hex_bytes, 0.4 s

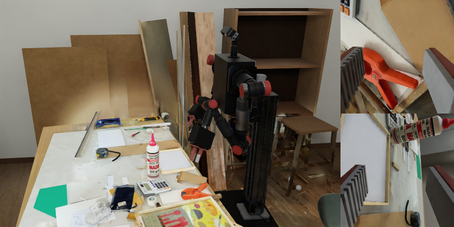R 116 704 1679, -48 29 -83, -38 -92 -10, 39. L 122 738 1362, -32 84 -44, 64 53 55, 40. Camera 849, 0 34 94, 100 0 0

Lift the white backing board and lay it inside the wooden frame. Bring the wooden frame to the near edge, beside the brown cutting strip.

done
